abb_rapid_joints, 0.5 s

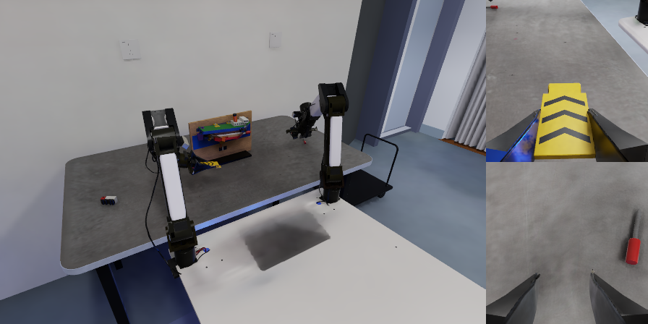R joints -25 104 65 -11 -7 -4, 429 -482 62, 60 -18 -78, -31 -95 -2, 34. L joints -9 110 74 -56 70 96, 313 89 118, -17 -92 -34, -98 19 -2, 33. Camera -577 430 666, 75 -43 -49, -50 -87 0
T_ROB_R: MoveAbsJ [-24.5,103.6,65.3,-10.9,-7.0,-3.7], vmax, fine, tool0;
T_ROB_R: g_MoveTo 34.2;
T_ROB_L: MoveAbsJ [-9.3,110.4,74.5,-56.1,69.9,95.9], vmax, fine, tool0;
T_ROB_L: g_MoveTo 33.4;

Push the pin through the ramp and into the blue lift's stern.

T_ROB_R: MoveAbsJ [-28.1,106.3,66.4,-8.8,-3.6,-0.7], vmax, fine, tool0;
T_ROB_R: g_MoveTo 33.6;
T_ROB_L: g_MoveTo 0.0;
